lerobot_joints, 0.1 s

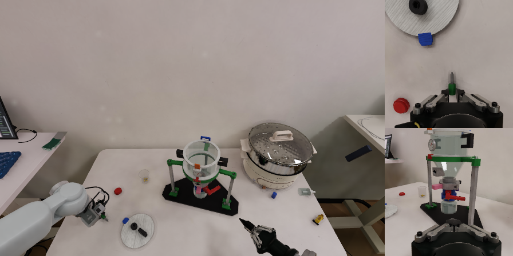R joints -66 17 -23 108 44 28 4, 394 -178 137, 74 62 -26, 65 -76 0, 0. L joints 35 -29 21 -91 41 -6 60, 456 408 17, 25 8 -96, -80 58 -16, 14. Camera 100 -9 833, 76 2 -65, 2 -100 -1
{"right_j1.pos": -66.0, "right_j2.pos": 17.3, "right_j3.pos": -23.1, "right_j4.pos": 108.1, "right_j5.pos": 44.3, "right_j6.pos": 27.7, "right_j7.pos": 4.5, "right_grip.pos": 0, "left_j1.pos": 35.5, "left_j2.pos": -29.0, "left_j3.pos": 21.2, "left_j4.pos": -90.7, "left_j5.pos": 41.5, "left_j6.pos": -5.8, "left_j7.pos": 59.6, "left_grip.pos": 15}

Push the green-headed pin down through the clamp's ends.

{"right_j1.pos": -66.0, "right_j2.pos": 17.3, "right_j3.pos": -23.1, "right_j4.pos": 108.1, "right_j5.pos": 44.3, "right_j6.pos": 27.7, "right_j7.pos": 4.5, "right_grip.pos": 0, "left_j1.pos": 35.0, "left_j2.pos": -28.0, "left_j3.pos": 20.7, "left_j4.pos": -92.3, "left_j5.pos": 40.4, "left_j6.pos": -5.7, "left_j7.pos": 61.0, "left_grip.pos": 0}
